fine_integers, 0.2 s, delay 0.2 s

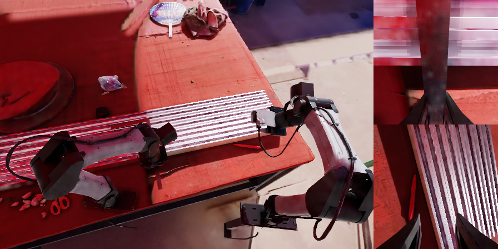R 302 -249 184, 25 42 -87, 94 9 32, 39. L 150 151 52, -2 -1 -100, 34 -94 0, 16. Camera -104 15 839, 50 3 -87, 10 -100 2
30248,-24900,18410,-19156,-22561,-7643,3901,15022,15134,5243,30911,5404,-338,1646

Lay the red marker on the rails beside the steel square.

29961,-26330,14900,-21009,-21673,-3945,3008,15355,15419,5353,30988,5569,-169,4417
